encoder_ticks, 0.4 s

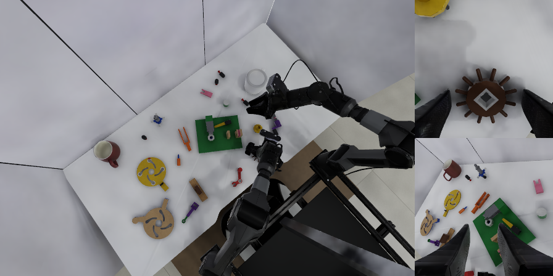R joints 7 81 -52 65 41 -53, 348 -149 255, 52 64 -56, 41 -77 -50, 32. L joints -67 134 -96 3 51 -4, 194 -120 14, 4 -8 -100, -89 -45 0, 84. Camera 240 140 1022, 15 -12 -98, -63 -78 0
2123,2971,1454,2787,2511,1450,32,1291,3572,958,2082,2631,2002,84

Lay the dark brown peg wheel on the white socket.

2123,2971,1454,2788,2511,1450,32,1290,3564,955,2081,2641,2001,59
